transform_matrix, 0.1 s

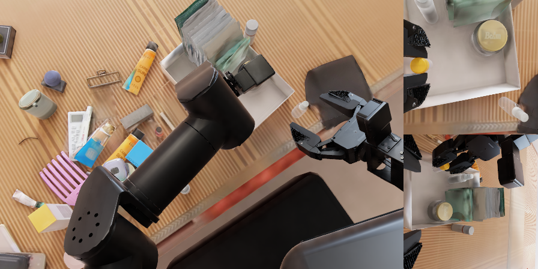R 274 -220 212, 82 14 -56, 16 -99 -1, 82. L 376 -102 106, 0 -24 -97, -100 -1 0, 22. Camera 218 81 1003, 16 -11 -98, -55 -83 0
right matrix: 0.556 0.160 0.815 0.274 0.079 -0.987 0.139 -0.220 0.827 -0.013 -0.562 0.212; gripper: 0.082
left matrix: 0.014 -1.000 0.002 0.376 -0.970 -0.014 -0.242 -0.102 0.242 0.002 -0.970 0.106; gripper: 0.022

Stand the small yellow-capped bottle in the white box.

left matrix: 0.012 -1.000 0.003 0.374 -0.971 -0.012 -0.238 -0.102 0.238 0.000 -0.971 0.088; gripper: 0.000
